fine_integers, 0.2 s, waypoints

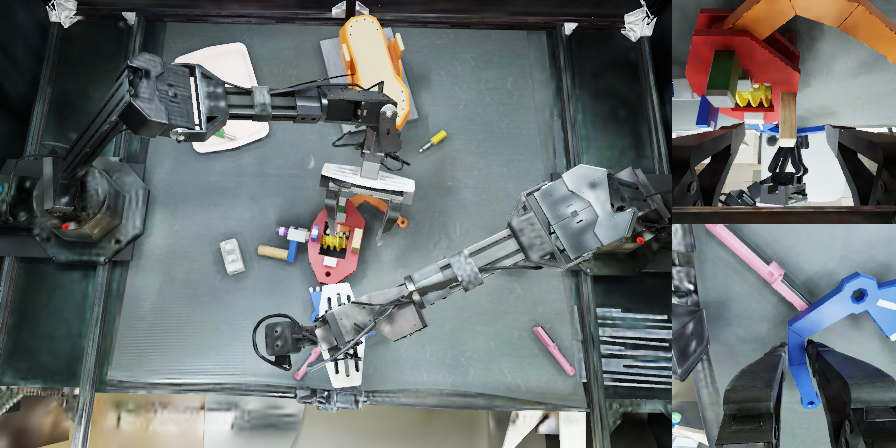R -222 -1 40, 0 -1 -100, 99 12 0, 13. L -53 -14 77, -69 13 -71, -17 -99 -1, 69. Camera -284 22 937, 28 0 -96, 2 -100 1
-22220,-106,4006,20823,23456,-70,1338,-5337,-1412,7664,-28277,2279,11592,6902

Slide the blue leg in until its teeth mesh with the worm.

-22217,-113,3999,20820,23454,-72,0,-5825,-1338,7598,-28197,2442,11688,2904
